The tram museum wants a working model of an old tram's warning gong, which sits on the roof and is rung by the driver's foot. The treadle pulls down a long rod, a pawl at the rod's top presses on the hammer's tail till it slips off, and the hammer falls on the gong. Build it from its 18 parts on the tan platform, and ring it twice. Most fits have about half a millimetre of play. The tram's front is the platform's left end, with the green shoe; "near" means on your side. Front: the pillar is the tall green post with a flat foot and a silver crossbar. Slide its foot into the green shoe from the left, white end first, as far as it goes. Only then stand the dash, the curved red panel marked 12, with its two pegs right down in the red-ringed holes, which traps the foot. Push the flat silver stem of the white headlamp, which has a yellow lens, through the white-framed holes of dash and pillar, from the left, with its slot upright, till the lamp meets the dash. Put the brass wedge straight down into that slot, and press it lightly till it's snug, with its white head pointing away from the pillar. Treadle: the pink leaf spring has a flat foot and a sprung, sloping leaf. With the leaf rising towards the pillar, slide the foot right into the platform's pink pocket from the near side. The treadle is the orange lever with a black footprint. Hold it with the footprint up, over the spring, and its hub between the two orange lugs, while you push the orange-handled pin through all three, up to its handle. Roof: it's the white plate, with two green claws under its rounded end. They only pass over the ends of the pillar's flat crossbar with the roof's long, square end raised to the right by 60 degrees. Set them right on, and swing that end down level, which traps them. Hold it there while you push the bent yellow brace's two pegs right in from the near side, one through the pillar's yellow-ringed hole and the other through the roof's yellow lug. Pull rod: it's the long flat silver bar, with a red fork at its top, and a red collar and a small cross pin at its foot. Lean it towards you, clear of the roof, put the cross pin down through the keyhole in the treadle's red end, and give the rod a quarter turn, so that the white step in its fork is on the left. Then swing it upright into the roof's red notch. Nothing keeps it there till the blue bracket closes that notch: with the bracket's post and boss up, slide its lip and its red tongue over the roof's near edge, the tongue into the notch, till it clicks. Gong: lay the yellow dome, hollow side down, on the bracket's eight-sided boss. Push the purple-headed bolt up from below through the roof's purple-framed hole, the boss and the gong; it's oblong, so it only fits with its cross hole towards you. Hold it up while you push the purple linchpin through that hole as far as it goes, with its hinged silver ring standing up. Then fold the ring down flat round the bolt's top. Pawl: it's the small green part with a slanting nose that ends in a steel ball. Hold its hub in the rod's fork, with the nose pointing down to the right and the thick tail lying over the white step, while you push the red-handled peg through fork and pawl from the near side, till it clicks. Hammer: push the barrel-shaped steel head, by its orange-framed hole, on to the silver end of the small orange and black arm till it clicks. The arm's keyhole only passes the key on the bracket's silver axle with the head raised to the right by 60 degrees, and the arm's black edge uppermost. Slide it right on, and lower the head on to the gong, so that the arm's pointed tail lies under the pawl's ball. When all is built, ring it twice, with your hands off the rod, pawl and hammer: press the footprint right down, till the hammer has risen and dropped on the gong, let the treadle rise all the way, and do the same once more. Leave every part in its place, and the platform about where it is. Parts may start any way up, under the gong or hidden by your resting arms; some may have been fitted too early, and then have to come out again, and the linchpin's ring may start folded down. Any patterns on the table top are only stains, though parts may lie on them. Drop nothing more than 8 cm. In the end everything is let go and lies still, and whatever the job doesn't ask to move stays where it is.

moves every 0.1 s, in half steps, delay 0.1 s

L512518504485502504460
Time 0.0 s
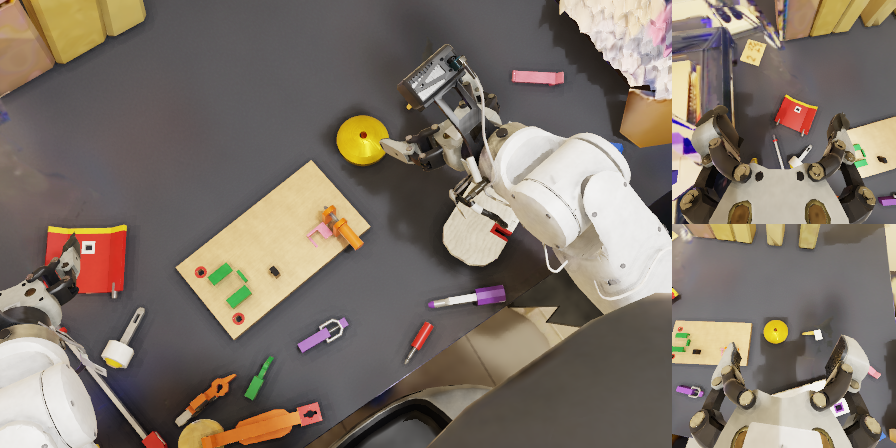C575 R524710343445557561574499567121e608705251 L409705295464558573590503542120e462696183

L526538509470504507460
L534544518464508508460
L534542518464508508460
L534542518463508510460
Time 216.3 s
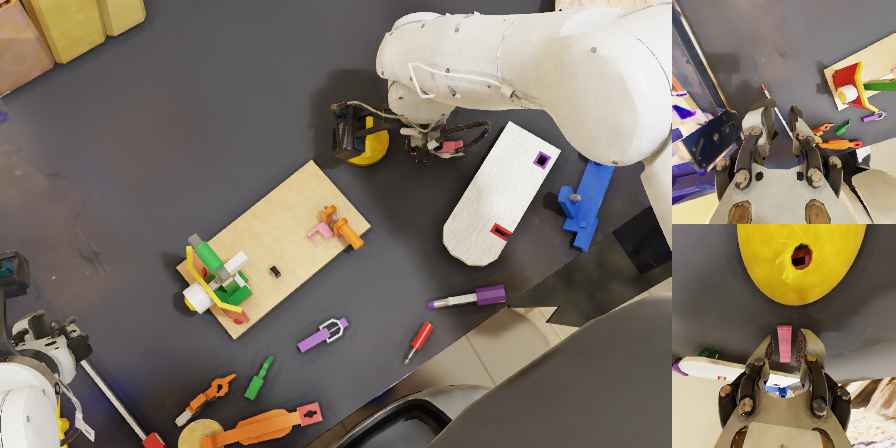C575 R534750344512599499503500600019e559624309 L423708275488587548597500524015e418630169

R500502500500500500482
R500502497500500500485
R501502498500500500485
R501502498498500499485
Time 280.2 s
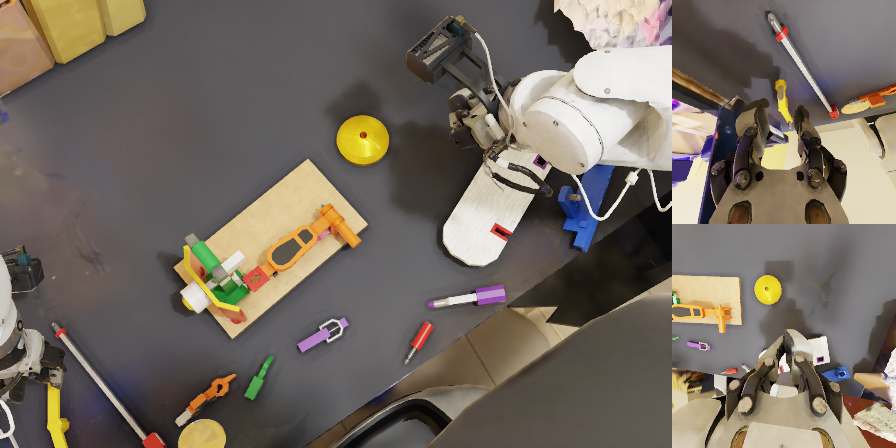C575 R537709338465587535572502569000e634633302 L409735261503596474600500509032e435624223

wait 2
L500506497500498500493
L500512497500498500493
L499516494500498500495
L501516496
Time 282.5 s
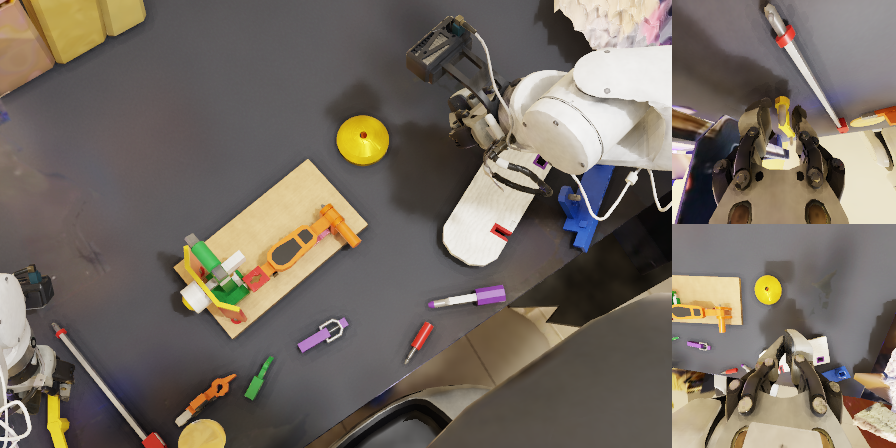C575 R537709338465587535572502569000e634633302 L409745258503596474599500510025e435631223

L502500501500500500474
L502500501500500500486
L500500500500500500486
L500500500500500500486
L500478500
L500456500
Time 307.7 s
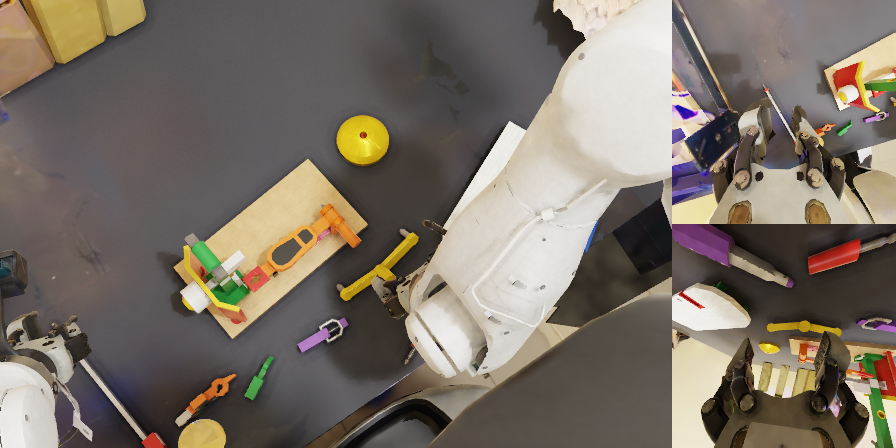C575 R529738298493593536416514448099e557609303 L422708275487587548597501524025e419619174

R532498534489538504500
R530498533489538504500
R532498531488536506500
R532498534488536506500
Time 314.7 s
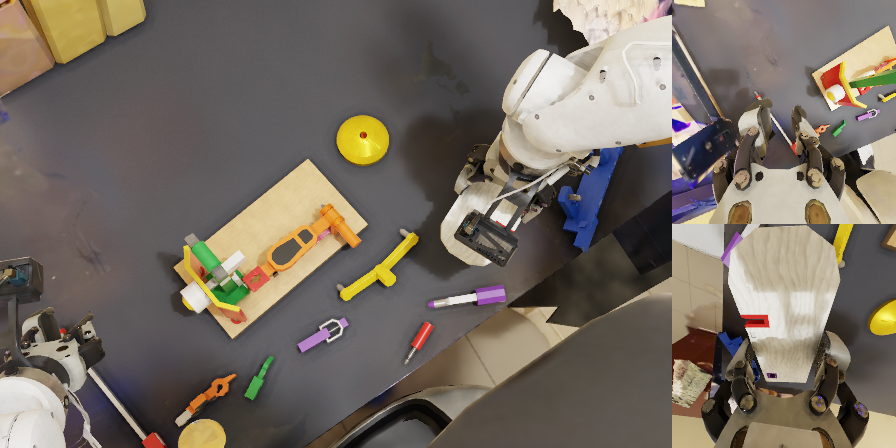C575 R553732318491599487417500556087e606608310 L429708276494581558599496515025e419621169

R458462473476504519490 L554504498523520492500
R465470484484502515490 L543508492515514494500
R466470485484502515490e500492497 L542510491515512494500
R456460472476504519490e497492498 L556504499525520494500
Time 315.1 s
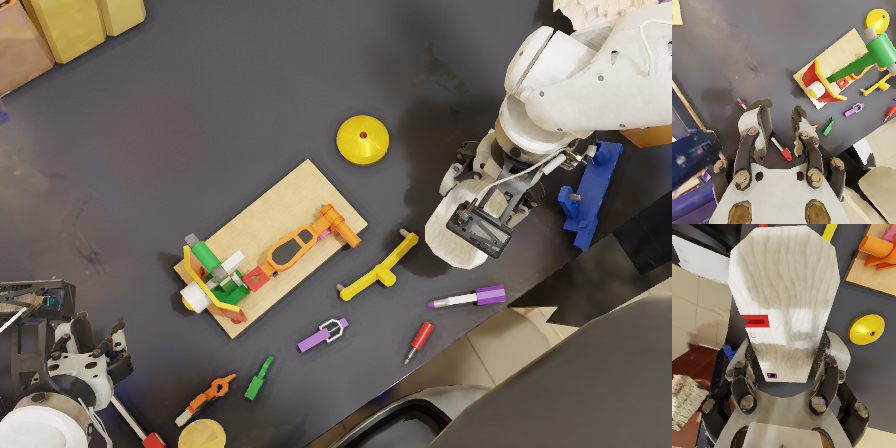C575 R545726313479594472418499557087e608608309 L438708276504572569600492502025e419624165

R469472484485502514490 L542510491514514495500
R468474483484502515490 L542510491514514495500
R456466472474502521490 L557502498525520494500
R448462466470504523490e487508508 L569510491526524489500e500528493
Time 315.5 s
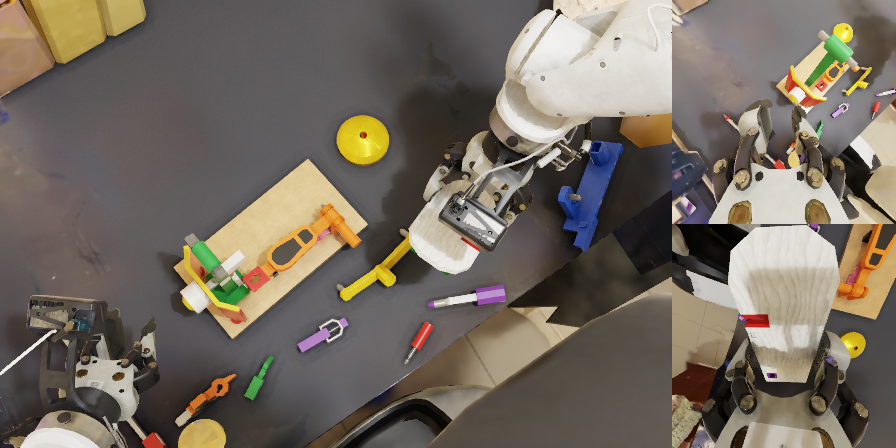C575 R537718307467585458419498558087e608609309 L448708276517560578599489487025e419627163

R448466466469504522490e478508509 L569512491524524491500e500530500
R451472466472502521490 L564510495526522492500
R451474466472502521490 L566510495526524492500
R448476463470504523490 L568512493526524492500
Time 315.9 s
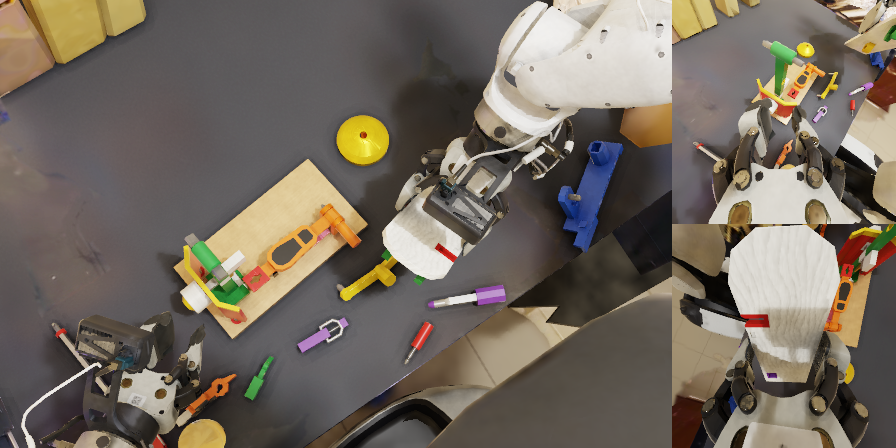C575 R527711300454567442420498561087e605612311 L463708276535541584594488467025e419632165

R448478466468504523490 L566514492526524492500
R449482464468504523490e465532516 L568514493526524492500
R449486464470504523490e461534516 L566514495525524494500
R452490461470502520490 L566512495525524494500
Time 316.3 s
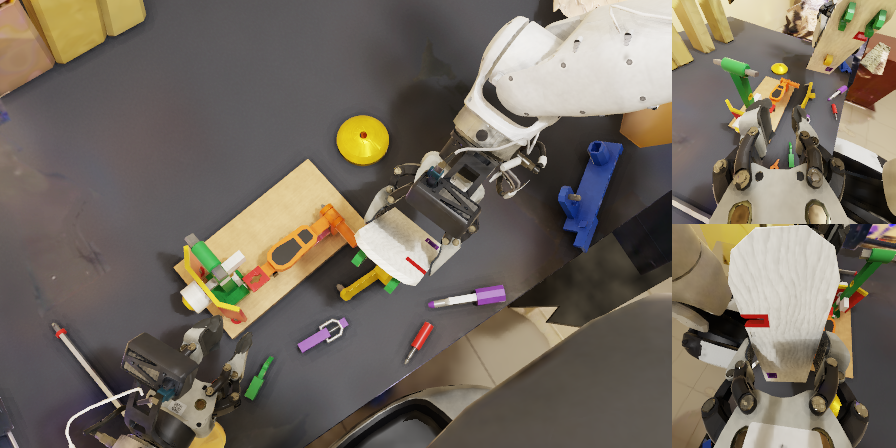C575 R516706292442544431423498563087e601619314 L477709275552521583586493449025e418638173

R450490463469502522490 L565510496526524492500
R470496477482502514490 L540508497514514495500e505534524
R474500478484502511490 L532510497511512496500e507532518
R468494479482502514490 L536502499516514495500
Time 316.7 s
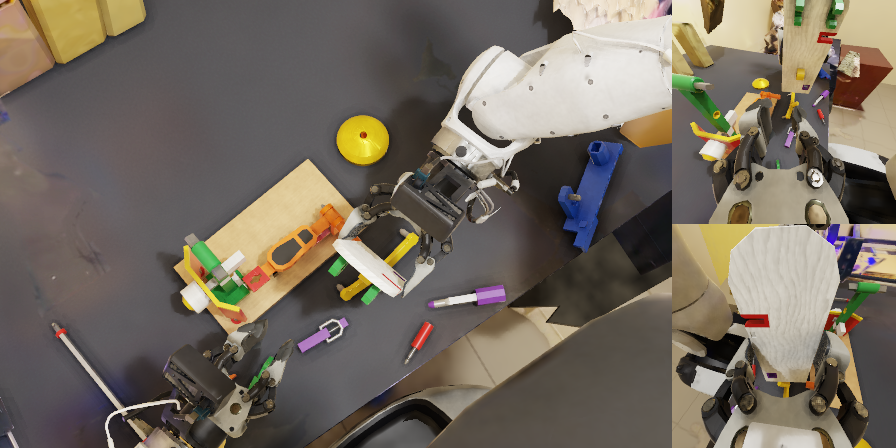C575 R508704287437526427424499565087e596627316 L486710274563508578578497438025e419645181

R468496476482500514490 L540506500516516495500
R481500486488500509490 L523504500511508498500
R482498487490502507490 L507504500
R481496488490502507490
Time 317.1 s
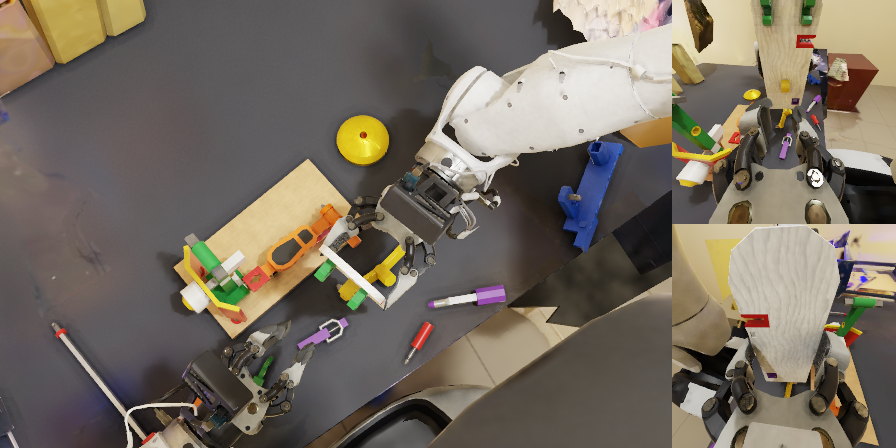C575 R504703284435514425424500565087e592632317 L492710274568500574574501432025e421649185

R482498487490500507490
R484498491492500507490
R486498492492502507490
R486498492492502507490
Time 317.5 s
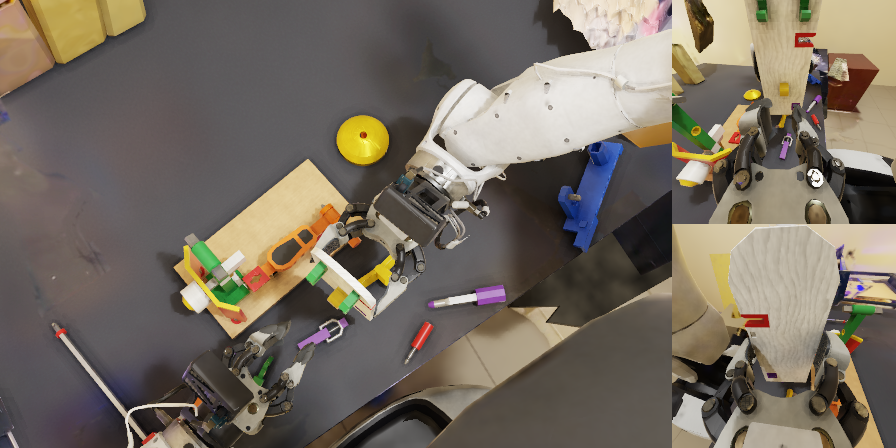C575 R501703282434506425425500566087e590636317 L492710274568500574574501432025e421649185

R487498490492500504490
R489498492495500504490
R494498495
R497500498
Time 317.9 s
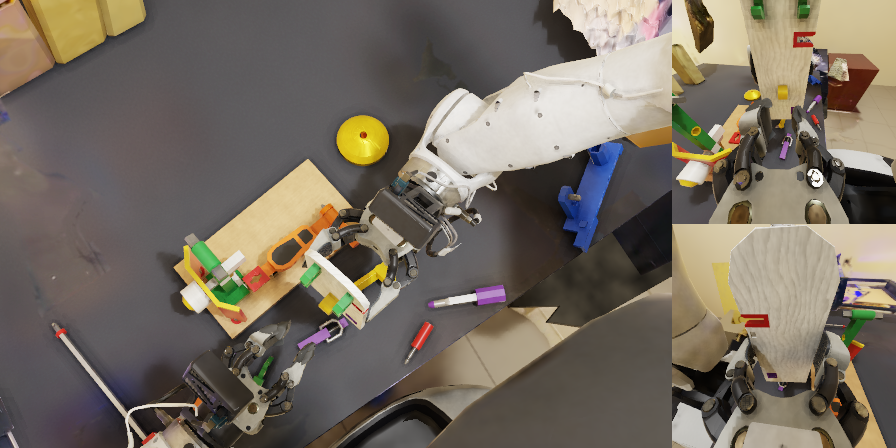C575 R499703280434502425425501566087e588638317 L492710274568500574574501432025e421649185

hold
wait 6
L514500515
L525500526
L525500524
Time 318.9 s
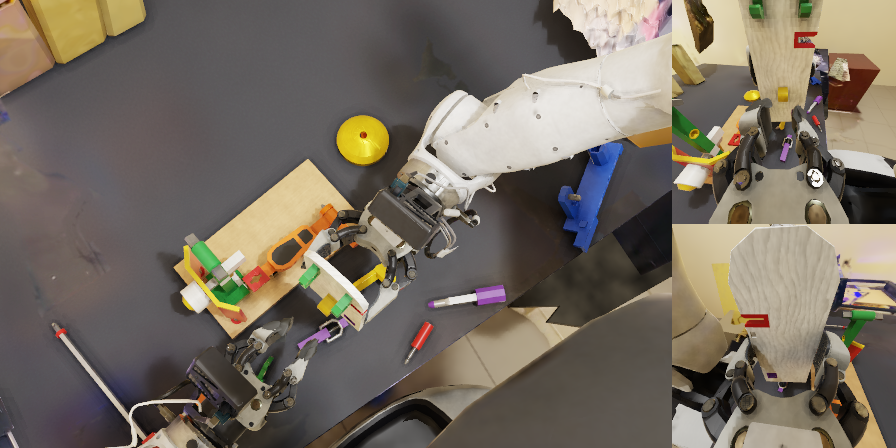C575 R499703280434502425425501566087e588638317 L494710277568500574574501432025e421650187

L518502519
L516502519
L515500516
L512502514501500498500
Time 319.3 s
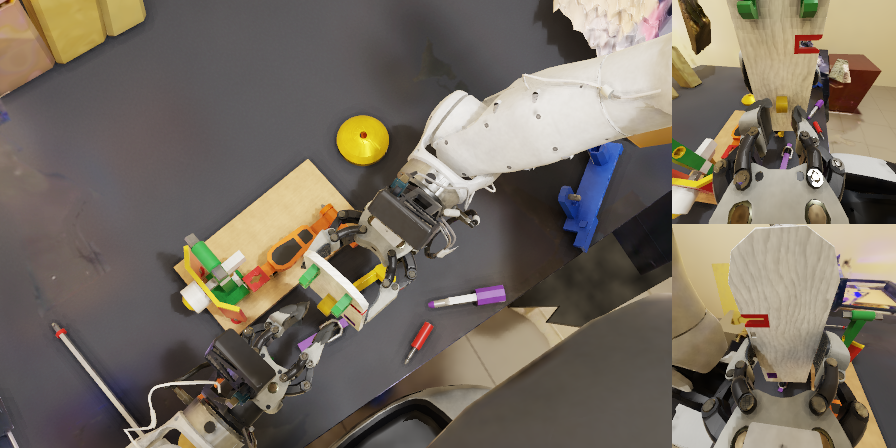C575 R499703280434502425425501566087e588638317 L497710280568500573573501432025e422651191

L508502509
L508502509
L507500510
L509500512
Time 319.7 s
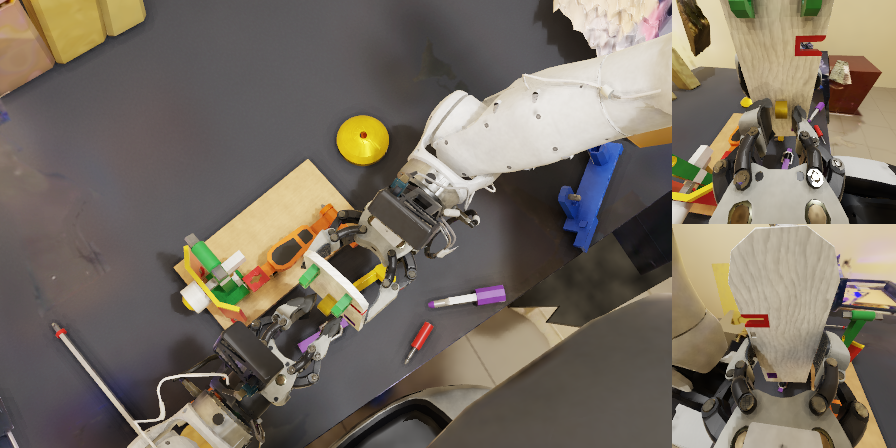C575 R499703280434502425425501566087e588638317 L500710282568499573573501432025e423653193

L507502510
L504502505498500499475
L500502500497500500475
L501500498499500502483
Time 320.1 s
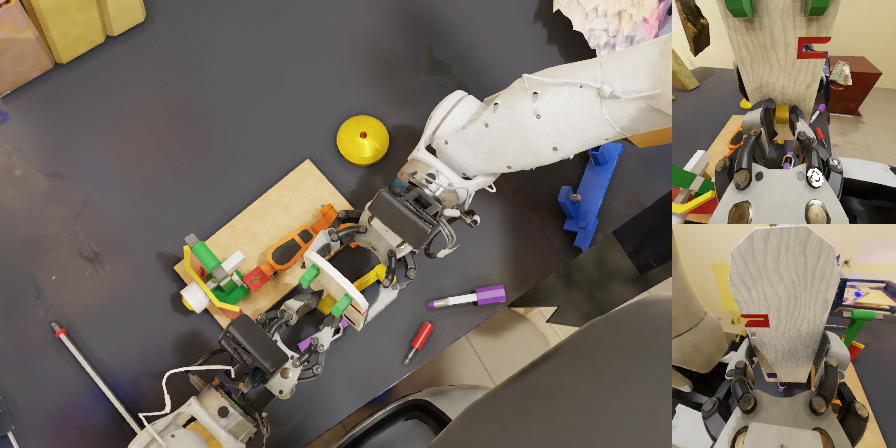C575 R499703280434502425425501566087e588638317 L500710283568499573573501432017e424653194

L501500498500500500483
L501500498500500500483
hold
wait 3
R500500500500500500514
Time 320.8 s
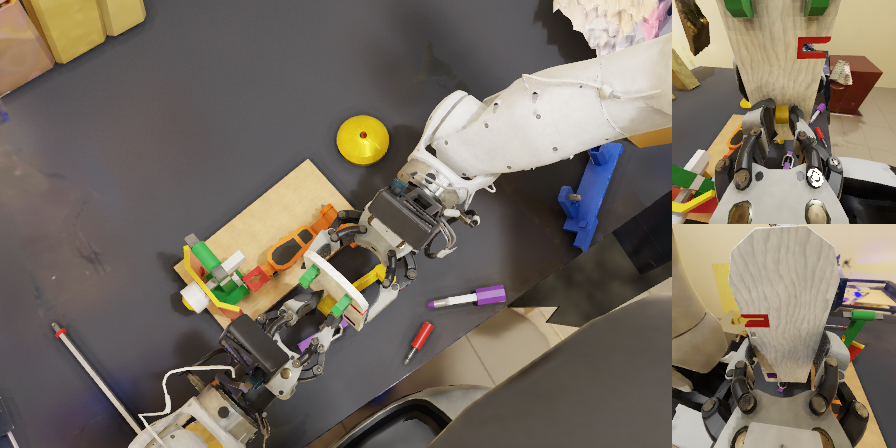C575 R499703280434502425425501566087e588638317 L500710283568499574574501432017e424653194

R499500502500500500514
R499500502500500500513
hold
hold
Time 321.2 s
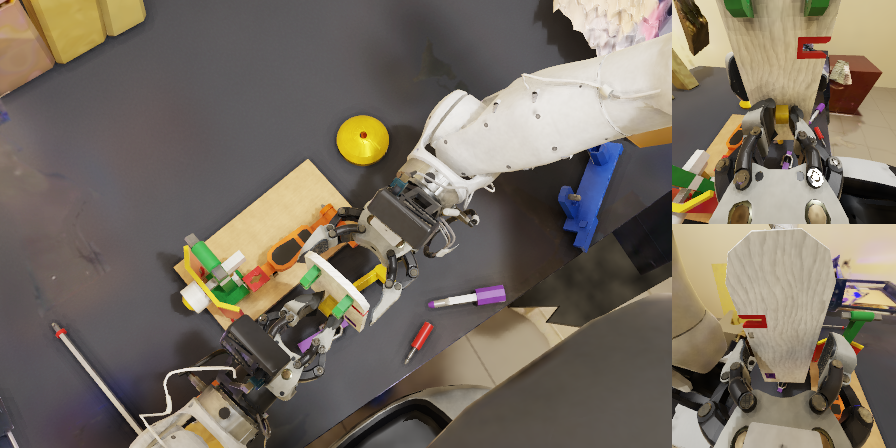C575 R499702280434501425425500566100e588638317 L501710283568500573573501432017e424653194

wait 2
R515500516
R528500529
R529502534
R516500522
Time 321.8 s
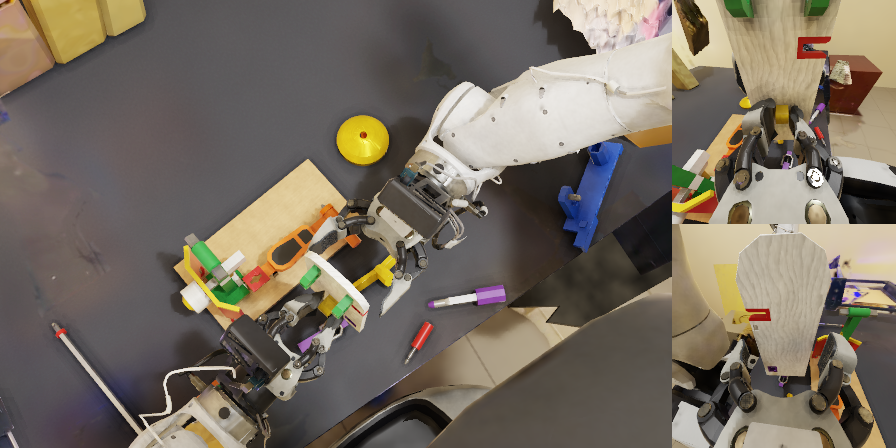C575 R503702284434501424424501566100e590638317 L501710283568500574574501432017e424653194

R512500517
R514500518e521510498
R516502519e524512498
R511500516
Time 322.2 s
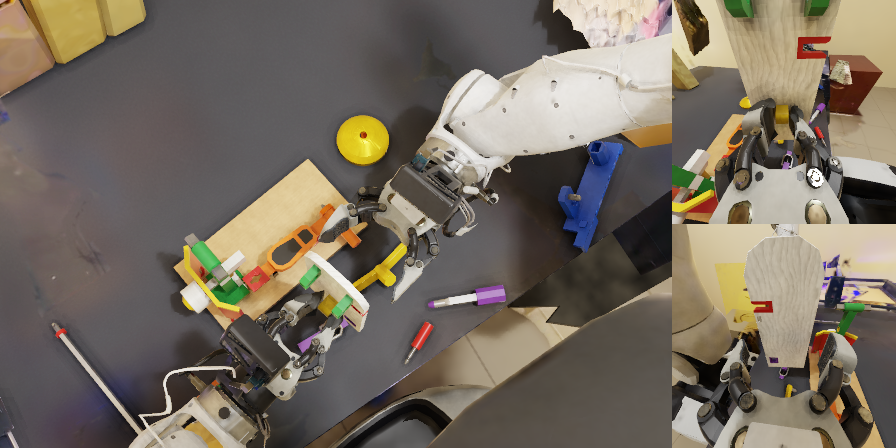C575 R506702287434502424424501566100e593639317 L501710283568500574574501432017e424653194

R509500512
R510500513
R510502513
R510502513
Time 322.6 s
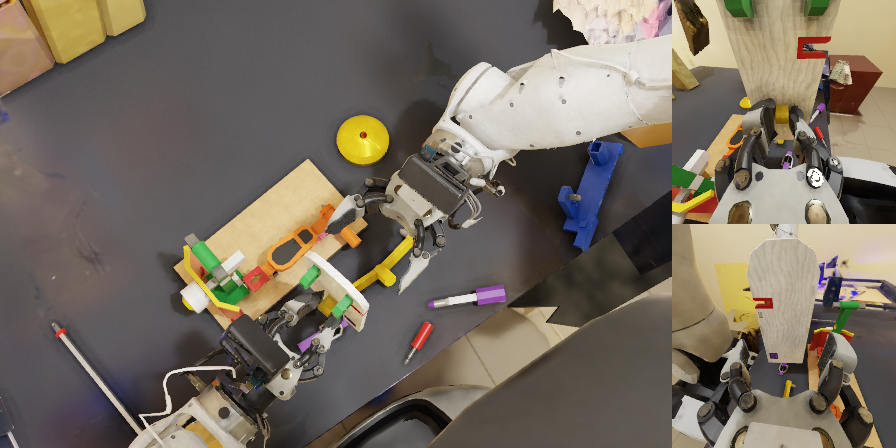C575 R507702290434501425425501566100e595640317 L501710283568500574574501432017e424653194

R507502508e513508500
R505502504e511508498
hold
hold
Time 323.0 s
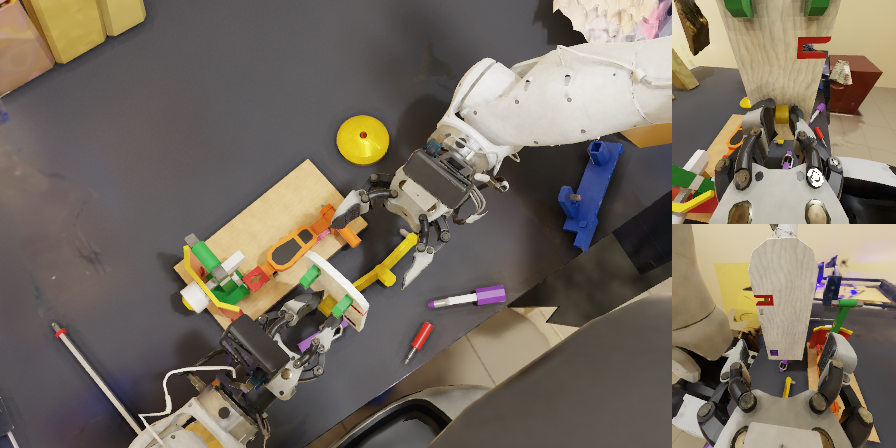C575 R508702290434501425425501566100e596640317 L501710283568500574574501432017e424653194

hold
R519500512499516502460
R536502522498532503460
R550502527498540503460
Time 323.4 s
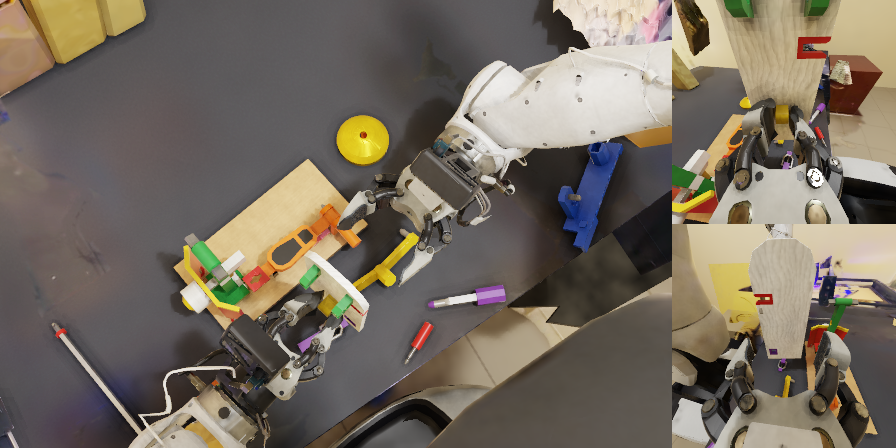C575 R511703293426500432432500574069e603640315 L501710283568500574574501432017e424653194

R548498526499540502460
R548496526498540503464
R547496528499538504479
R546500525498536503493 L516496525493496490490
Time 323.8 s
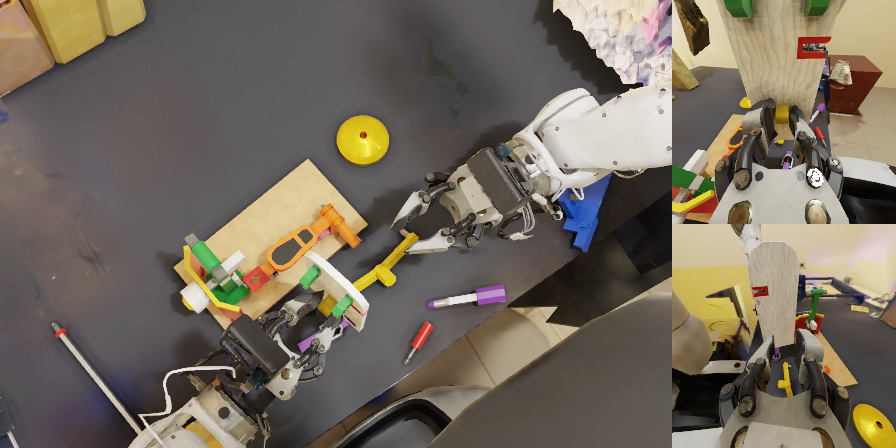C575 R520703298410499456456499590022e621640310 L501710283568500574574501432017e424654195

R542498524498534503500 L534490548487492480490
R531498516499526502500 L537490540489494484490
R530498517499526502500 L536490542489492484490
R534496521499530504500 L539490552486490479490
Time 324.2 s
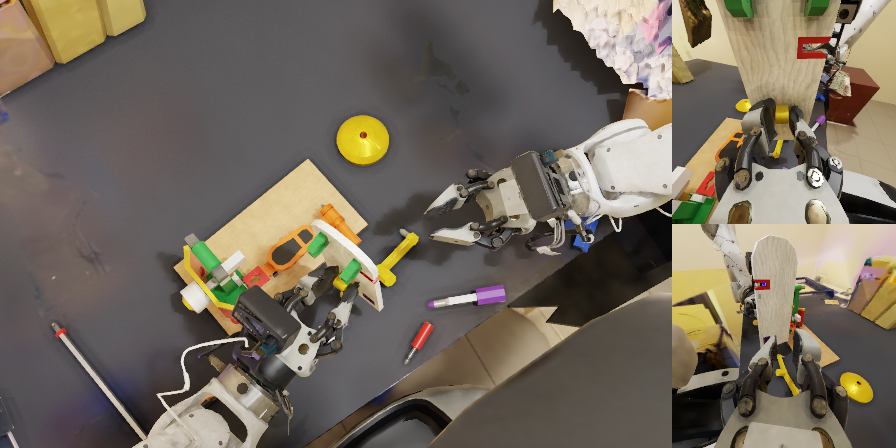C575 R527703303403497475476499597021e633640303 L506709292563498578577486438017e427657199

R530500517499524502500 L537490540490494483490
R531502516499524502500 L536492539489492484490e522532514
R536498522499530504500 L537492550484488481490e527538518
R531502516498524503500 L536488542489492482490
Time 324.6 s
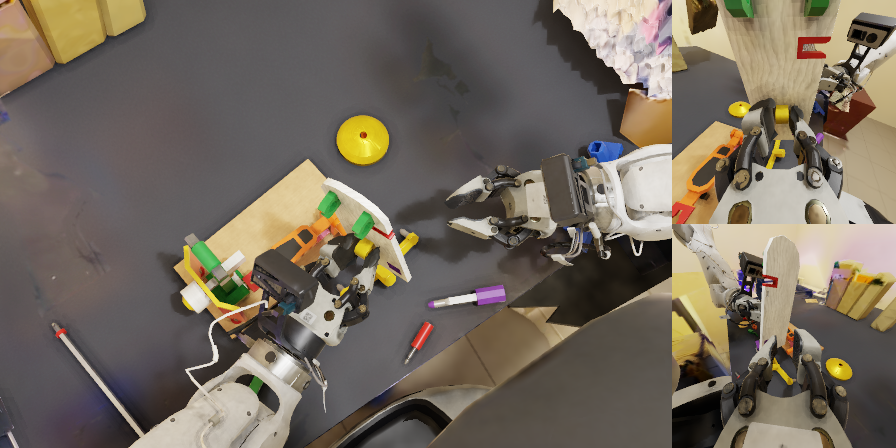C575 R534702307400494495495499600021e641641296 L513706302557498582578470445017e431662204

R532502514497526500500 L536490542489492482490
R536500519499530502500 L539492552486490479490
R531500516498524503500 L537488540490494483490
R529500514498524503500 L534490541489492484490
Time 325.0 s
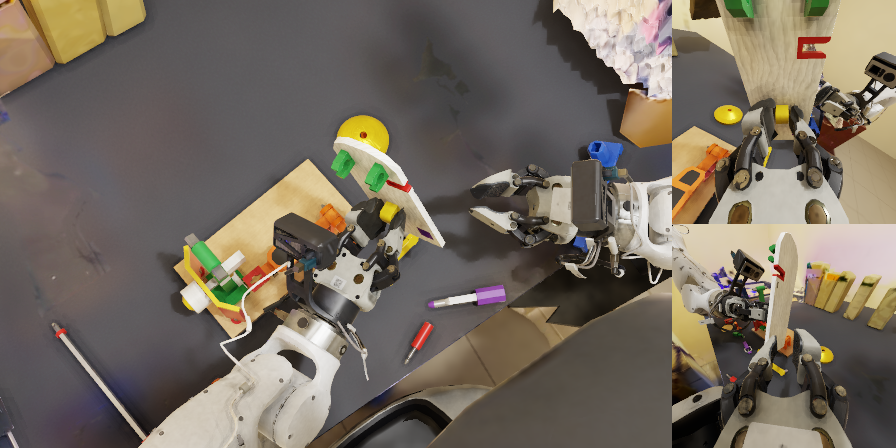C575 R540703311401493513513500599021e647642289 L520703311552497586576456452017e437667209

R532500517499526502500 L532494544488490483490
R532502514499524502500 L538490539490494483490
R517500508499514502500 L520498523493496490490e521522506
R515502504499510502500 L516498519493496492490e519520502
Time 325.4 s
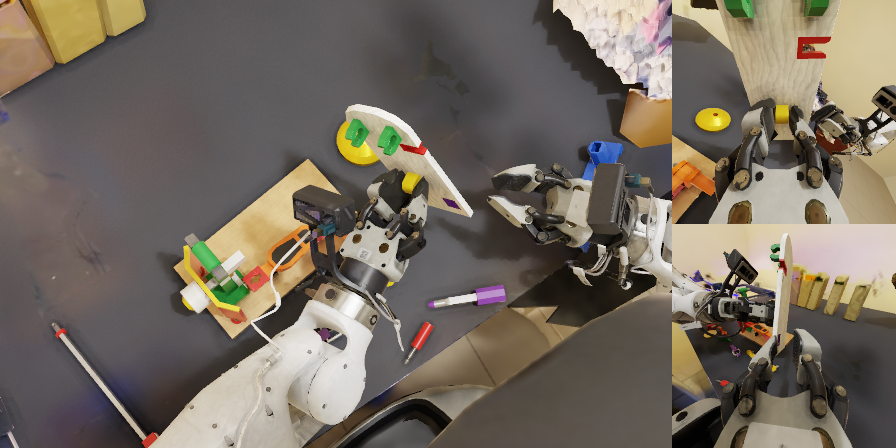C575 R545703314404492528528500596021e650642285 L525702319547498588574446460017e443671213

R517500508499512502500 L514498521493494492490
R515502506497512500500 L518496519494496491490
R511500506500510500500 L516498515495498494490
R509502504500508500500 L513500512496498495490
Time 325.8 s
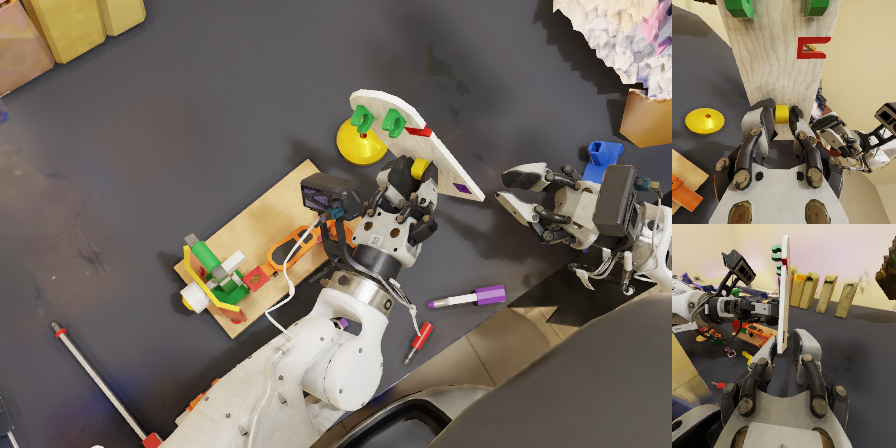C575 R548703315407492535535500594021e651642283 L528701323544499590572440465017e446673215

R510502503499508502500 L512498511496498495490
R510500503499508502500 L510500510496498495490
R508500503500506500500 L510498510496498495490
R508500503500506500500 L511500508495498496490
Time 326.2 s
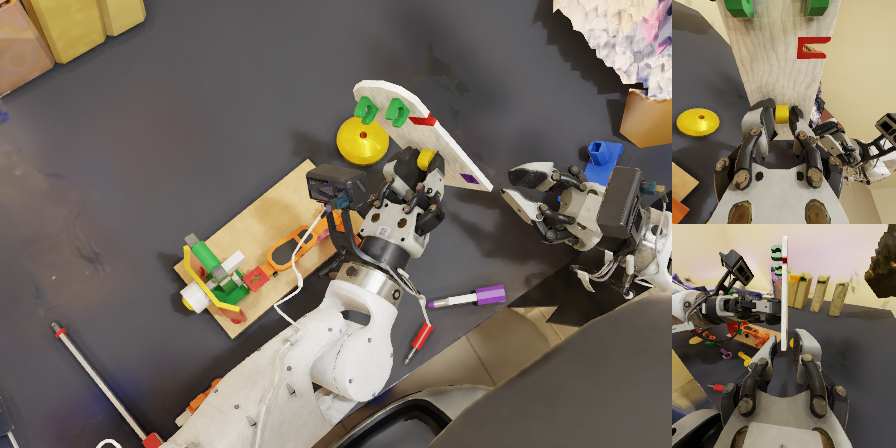C575 R549703316409491539540501592021e651642283 L529701325542500591570437467017e448674216

R506502502 L508500506
L506502502
L503504500
L504502498
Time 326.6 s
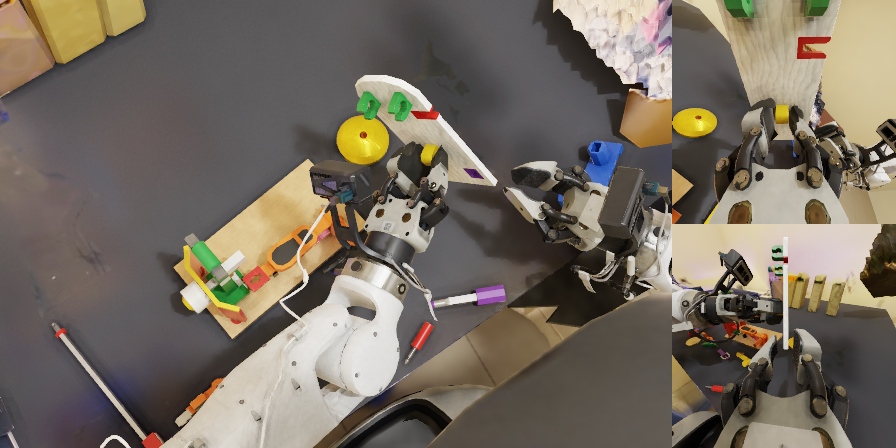C575 R550703317409491541541501591021e651642283 L530701326542500591570437468017e449675217

L504502498
L504502498
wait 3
R481498508
R466496515
R466494512
R473494510
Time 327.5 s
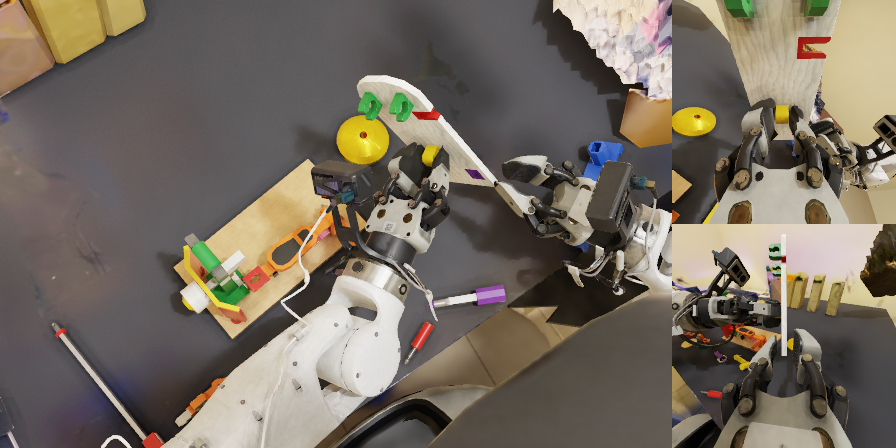C575 R546703319409491541542501591021e648642287 L530701326542501591570436468017e449675217

R476494509
R477494510
R481496508
R488496506
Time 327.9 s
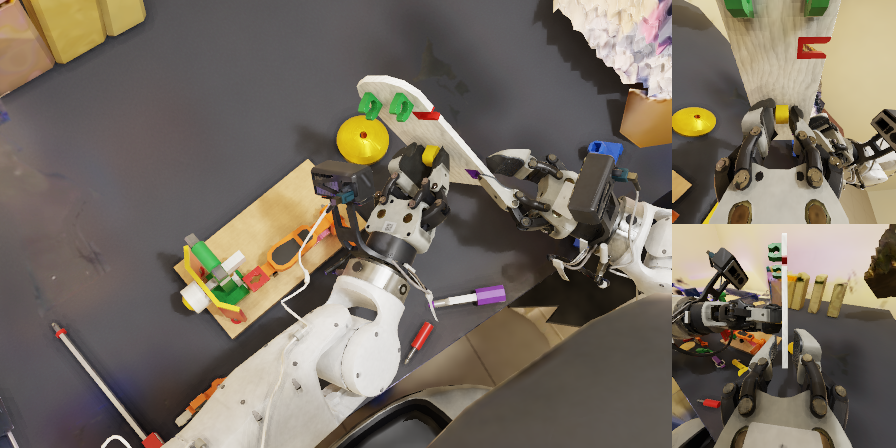C575 R542702321409491541541501591021e645642291 L530701326542501591570436468017e449675217

R489498504
R488498506
R485496506
R486496505
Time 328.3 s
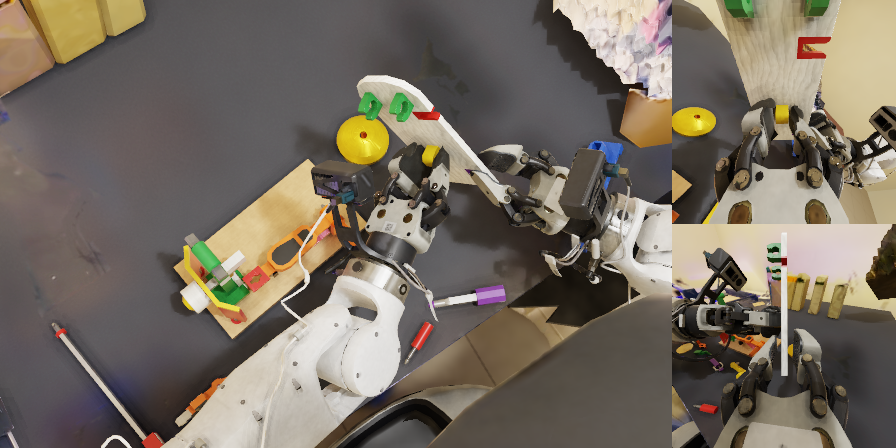C575 R540702322409491541541501591021e643642293 L530701326542501591570436468017e449675217

R492498501500500500479
R497500500500500500479
R498500499499500502490
R499500502500500500492
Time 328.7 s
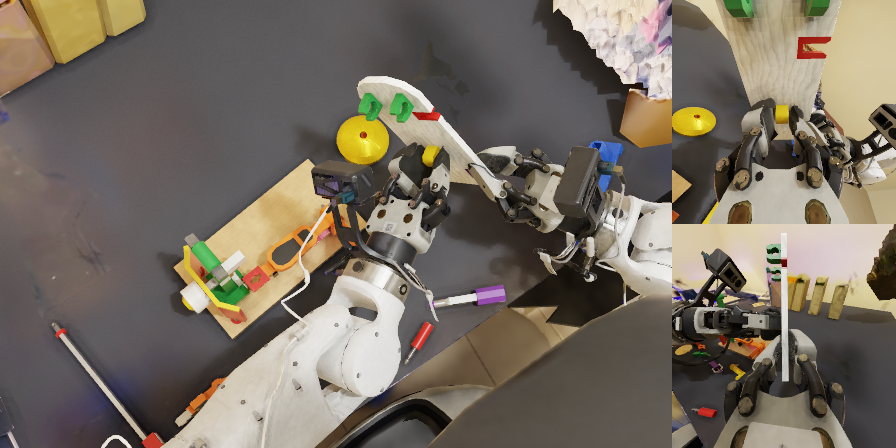C575 R539702322409491541541502591009e642642294 L531701326542501591570436468017e449675217

R499498502500500500492
R499498502500500500492
hold
hold
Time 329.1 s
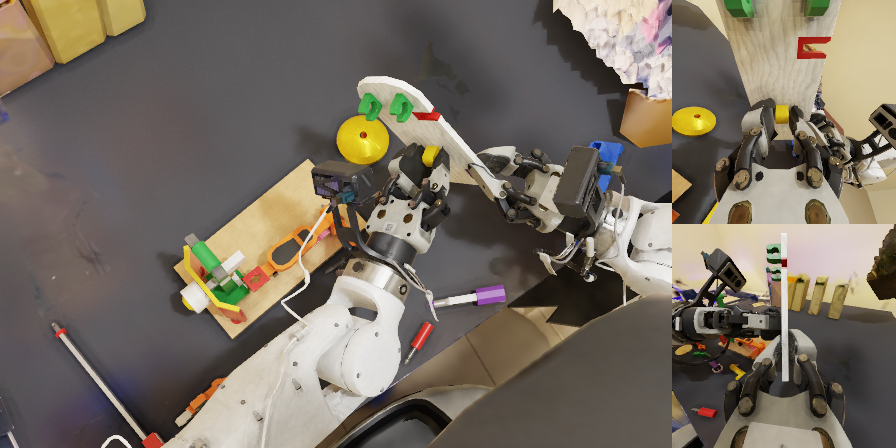C575 R539702322409491541541502591009e642642294 L530701326542501591570436468017e449675217

hold
hold
L500500500500500500514
L500500500500500500512
L500500500500500500510
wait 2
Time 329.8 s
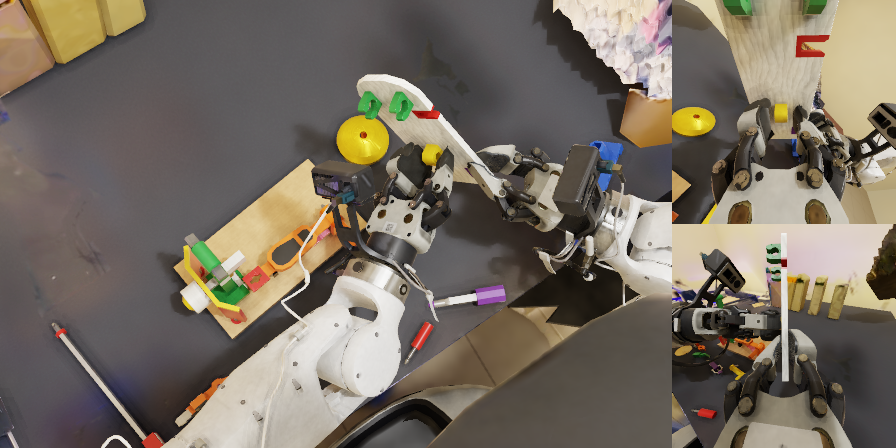C575 R539702322409491542542502591009e642642294 L531701326542501591570436468028e449675216

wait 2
L490500480
L482500464
L480504460
L490504477
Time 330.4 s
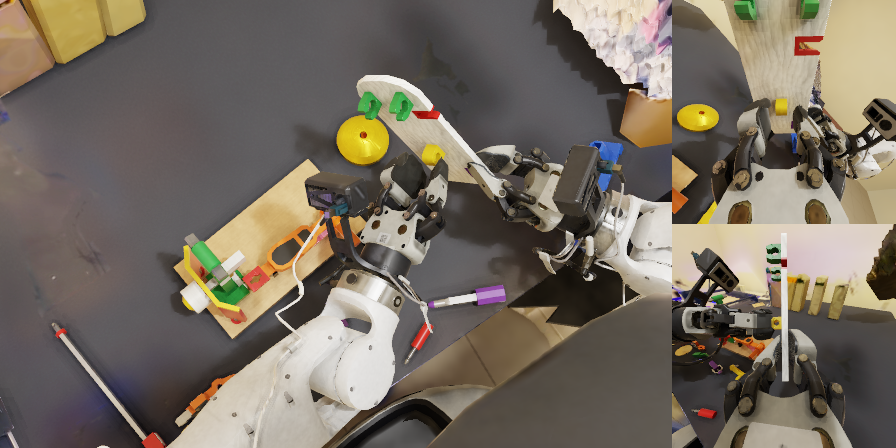C575 R539702322409491541541502591009e642642294 L528700321542500591570436468028e446674213

L492502481
L491502478
L491504478
L493504482
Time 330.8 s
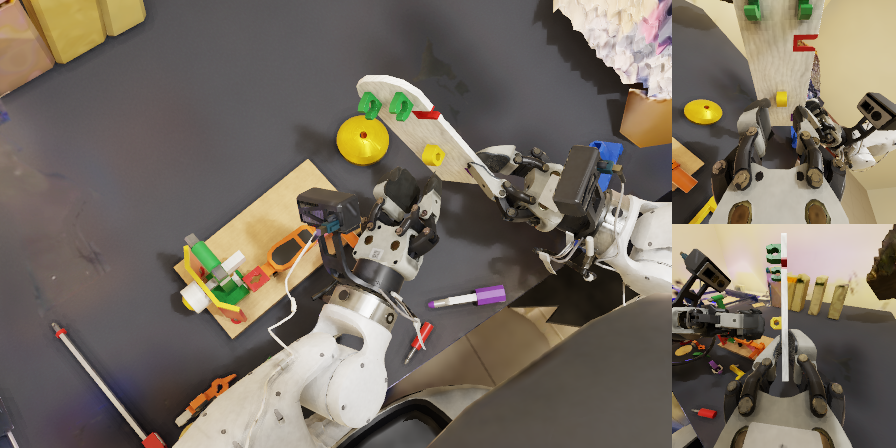C575 R539702322409491541541502591009e642642294 L526700317542500591570436468028e443674210

L494502485
L492502484
L492502484
L492504487
